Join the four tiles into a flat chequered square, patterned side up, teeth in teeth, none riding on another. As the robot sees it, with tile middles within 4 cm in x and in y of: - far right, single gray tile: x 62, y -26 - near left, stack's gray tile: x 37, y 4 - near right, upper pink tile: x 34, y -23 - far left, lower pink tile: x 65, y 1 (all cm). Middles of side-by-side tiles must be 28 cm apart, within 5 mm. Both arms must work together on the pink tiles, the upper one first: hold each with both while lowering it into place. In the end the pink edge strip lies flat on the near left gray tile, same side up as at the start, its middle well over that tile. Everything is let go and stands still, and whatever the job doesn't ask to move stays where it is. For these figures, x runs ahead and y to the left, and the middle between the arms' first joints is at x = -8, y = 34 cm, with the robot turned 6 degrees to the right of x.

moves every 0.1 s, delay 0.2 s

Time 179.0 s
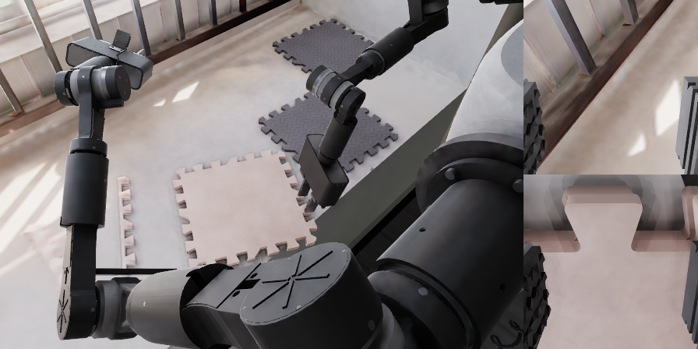C550 R527693397478597493529499404040e593614471 L428629455506537593594530482039e443638311

hold
R499503501
R499506502
R500507502
R501506501
R501506501e498495500
R500505501500501500500e497494500
R499504503
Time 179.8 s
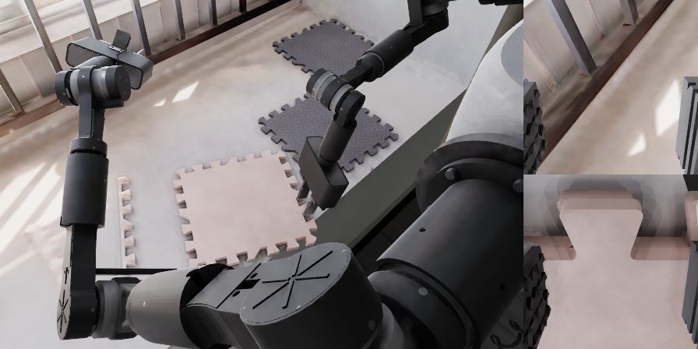C550 R527696397478597492530499405040e593614471 L428629455506537593594530482039e443638311

R500504501
R500504501
R500504501
R500503501e497495499
R500502500e497494499
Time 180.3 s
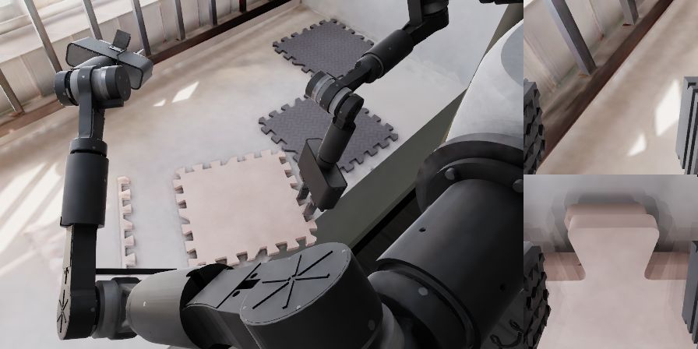C550 R526698398478597493528499404040e593613471 L428629455506537593594530482039e443638311

R500502502
R500503501
R500503501
R500502501
R500502500
